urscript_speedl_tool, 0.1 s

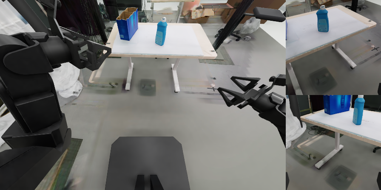R 356 309 230, -57 14 81, 82 1 58, 99. L -147 167 278, 53 35 77, 82 0 -57, 100. Base. Camera 485, -1 87 50, 100 1 0

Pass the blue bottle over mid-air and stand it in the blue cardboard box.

speedl(in_tool([0.000, 0.000, 0.000, 0.00, 0.00, 0.00]), a=5) # right
rq_move(2) # right
speedl(in_tool([0.000, 0.000, 0.000, 0.00, 0.00, 0.00]), a=5) # left
rq_move(2) # left
set_base([0.048, -0.002, 0.00])
